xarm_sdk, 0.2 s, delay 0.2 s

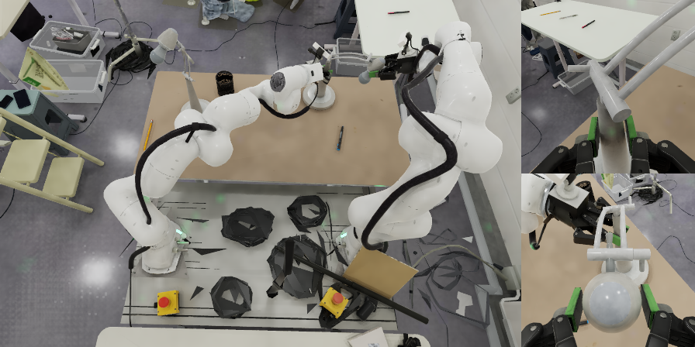R 592 -426 267, 28 81 -51, 91 -39 -12, 62. L 673 -271 178, 62 -67 -42, -73 -68 0, 29. Camera -293 16 1123, 43 -1 -90, 2 -100 2
right.set_servo_cartesian([592.4, -426.0, 267.0, -166.8, -58.5, 55.4])
right.set_gripper_position(639)
left.set_servo_cartesian([673.2, -271.0, 178.0, -180.0, -65.3, -47.1])
left.set_gripper_position(302)

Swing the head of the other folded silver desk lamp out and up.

right.set_servo_cartesian([595.9, -420.9, 293.1, -168.2, -53.4, 56.1])
right.set_gripper_position(462)
left.set_servo_cartesian([672.9, -271.3, 178.0, -180.2, -65.3, -46.9])
left.set_gripper_position(151)
